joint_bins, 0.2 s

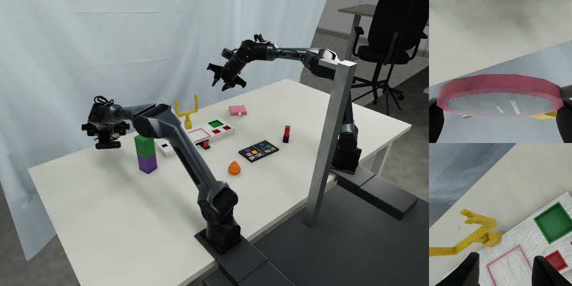R joints 5 111 -102 -18 53 80, 464 -53 239, 63 9 -77, -49 -73 -48, 37. L joints 15 131 -107 -42 42 -109, 579 383 114, 68 -23 -70, 41 91 9, 83. Camera -481 634 722, 69 -48 -54, -58 -82 0

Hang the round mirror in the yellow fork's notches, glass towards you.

124 120 134 139 130 151 96 114 115 126 136 141 136 179
